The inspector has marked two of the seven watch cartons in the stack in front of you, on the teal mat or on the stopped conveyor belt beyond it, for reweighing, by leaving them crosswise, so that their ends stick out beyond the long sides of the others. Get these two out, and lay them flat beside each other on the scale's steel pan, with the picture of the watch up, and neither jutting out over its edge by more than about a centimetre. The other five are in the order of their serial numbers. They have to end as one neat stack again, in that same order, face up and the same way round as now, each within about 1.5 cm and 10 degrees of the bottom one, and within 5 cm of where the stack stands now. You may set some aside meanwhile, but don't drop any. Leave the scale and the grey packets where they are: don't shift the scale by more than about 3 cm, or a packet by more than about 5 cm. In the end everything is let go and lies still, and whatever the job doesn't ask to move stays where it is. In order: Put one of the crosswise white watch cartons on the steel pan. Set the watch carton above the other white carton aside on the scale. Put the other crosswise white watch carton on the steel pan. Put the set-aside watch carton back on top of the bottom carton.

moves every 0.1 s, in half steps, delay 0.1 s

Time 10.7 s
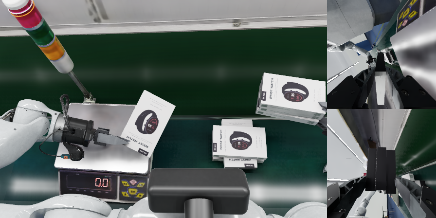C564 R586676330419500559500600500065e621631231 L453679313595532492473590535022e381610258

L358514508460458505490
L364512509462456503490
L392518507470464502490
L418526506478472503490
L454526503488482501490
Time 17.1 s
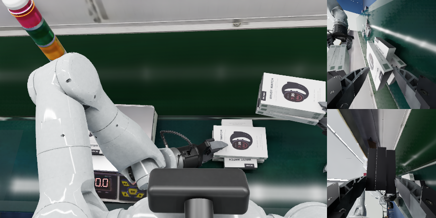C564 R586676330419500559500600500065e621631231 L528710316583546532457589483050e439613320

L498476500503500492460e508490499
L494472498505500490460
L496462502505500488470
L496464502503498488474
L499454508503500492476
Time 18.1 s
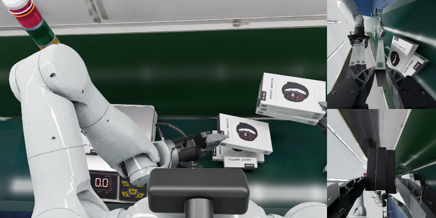C564 R586676330419500559500600500065e621631231 L528692319588533533469595489022e437603317

hold
hold
hold
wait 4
L488494505498500502490
L477490510494500504490
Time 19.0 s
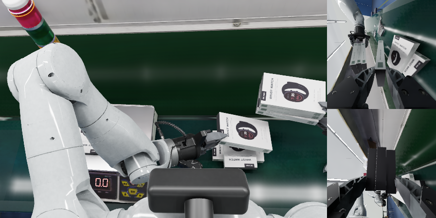C564 R586676330419500559500600500065e621631231 L528692319588533533469594487022e435598315

L449478521491502509490
L428466529487502513490
L402452537485500517490
L388446536483500517490e431394392
L376446532487498515490e426416383
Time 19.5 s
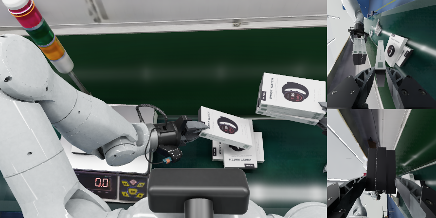C564 R586676330419500559500600500065e621631231 L508684324584548525458587473022e427580301

L372446529489494511490
L369452519490490507490
L366456511494488504490
L364464501498484502490e446482389
L364468497502480500490e444494389
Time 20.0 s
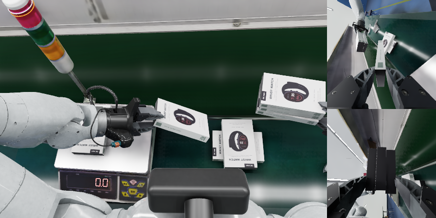C564 R586676330419500559500600500065e621631231 L476672326580555525456582462022e414567275

L365474489506476496490
L363480485510474493490
L360494479513472491490
L360502477517470491490e453534427
L362516477523468488490e448548439
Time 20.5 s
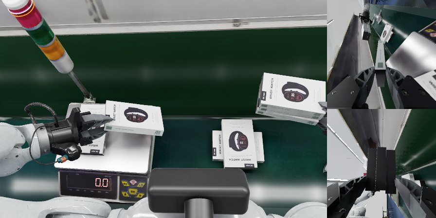C564 R586676330419500559500600500065e621631231 L443668321576545546470588463022e402571254

L362522481527468488490
L370536481525468490490
L379544482528470492490
L409548484522476495490
L433548488516482497490
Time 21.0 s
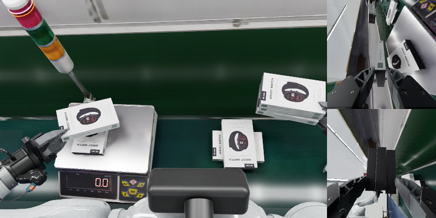C564 R586676330419500559500600500065e621631231 L413676318563523574486597481022e390585247

L464536494510492497490
L482530497
L492518499
L498512496
L500506496e497508486
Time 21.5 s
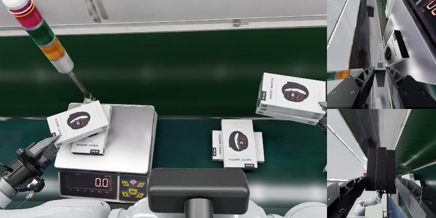C564 R586676330419500559500600500065e621631231 L408682318561519577489598485022e385595247

L500504496e499506486
hold
hold
hold
hold
hold
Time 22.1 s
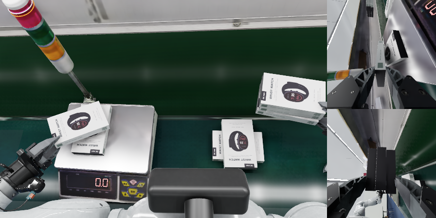C564 R586676330419500559500600500065e621631231 L408682317561519577488598485022e385595246

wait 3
L502506500496498504529
L502512502490498507529
L500520504485498511523
L500526504483500515505
L498524500487500511500
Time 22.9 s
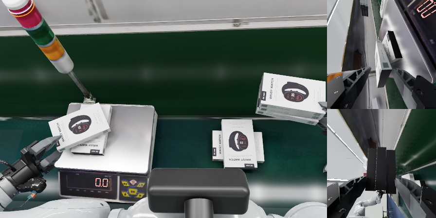C564 R586676330419500559500600500065e621631231 L409687317559532574480595475050e386593246

L494520496490498507500
L487512487494498504500
L483500481
L478490471
L476482466
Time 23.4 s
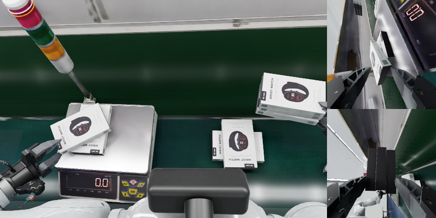C564 R586676330419500559500600500065e621631231 L406688313557536573477593472050e387590246

L504474468496506498511
L532468472496514494511
L581464486495524488506
L614466498495532484500
L635468505497534482500
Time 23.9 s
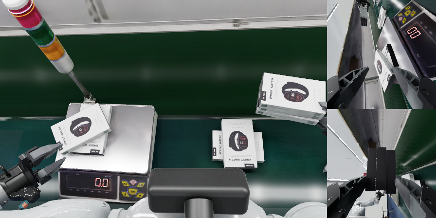C564 R586676330419500559500600500065e621631231 L419681308571534562480594471060e390585246

L639470509497532482500
L645474508497532482500e494510524
L647478510499530482500e486524529
L645484510499526484500
L645486510501526484500
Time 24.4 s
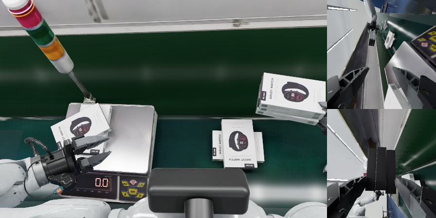C564 R586676330419500559500600500065e621631231 L454676310589524539485595473060e387591250

L645492510503524486500
L645496510503520490500
L643504508504518494500
L639512507504518496500
L631526503504514504500
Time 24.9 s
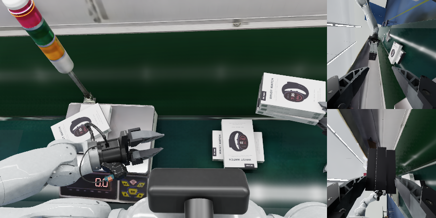C564 R586676330419500559500600500065e621631231 L491679311596520521485596478060e382619254

L626536499507510510500
L615554488507510520500
L607570481508508528500e564664504
L588584472508506536500e570636501
L570588469507502540500
